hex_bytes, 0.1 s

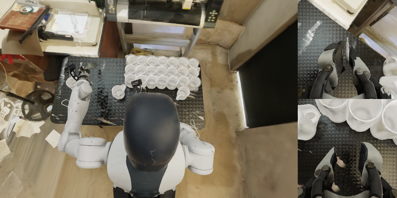R -53 1069 399, -22 73 65, 94 0 33, 39. L -458 1012 556, -20 40 89, 82 -43 38, 5. Camera 1220, 1 95 30, 100 -1 0

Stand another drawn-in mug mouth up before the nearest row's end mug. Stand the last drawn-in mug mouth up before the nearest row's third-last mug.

800800800800800800AA57DB7858838058297BFFFF
